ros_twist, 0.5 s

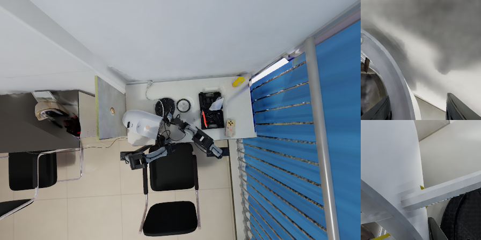R 331 99 68, 29 93 -21, 86 -35 -37, 8. L 171 151 39, 60 47 -65, -80 31 -52, 44. Camera 249 -73 1207, 5 1 -100, -4 -100 -1

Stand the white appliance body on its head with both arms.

right_twist: {linear: {x: 0.003, y: -0.002, z: 0.000}, angular: {x: 0.00, y: 0.00, z: -0.01}}
right_gripper: {position: 0.000}
left_twist: {linear: {x: -0.003, y: -0.002, z: -0.001}, angular: {x: 0.00, y: 0.01, z: 0.00}}
left_gripper: {position: 0.040}
